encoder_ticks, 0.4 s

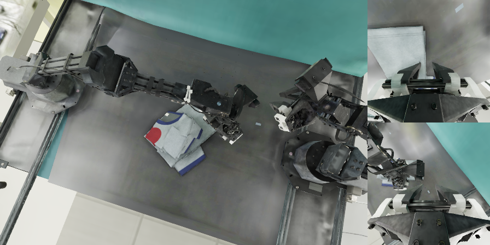R joints -18 -50 55 -12 49 19, 106 -254 212, 34 52 -79, 85 -53 1, 36. L joints 3 57 -50 -3 78 -55, 20 -133 39, -5 -9 -99, -53 -84 10, 32. Camera -167 -59 804, 22 6 -97, 29 -96 1
1847,1477,2671,1912,2600,2264,36,2082,2697,1476,2019,2937,1426,32

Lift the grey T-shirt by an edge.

1847,1477,2671,1912,2600,2264,36,2083,2718,1484,2019,2931,1426,32
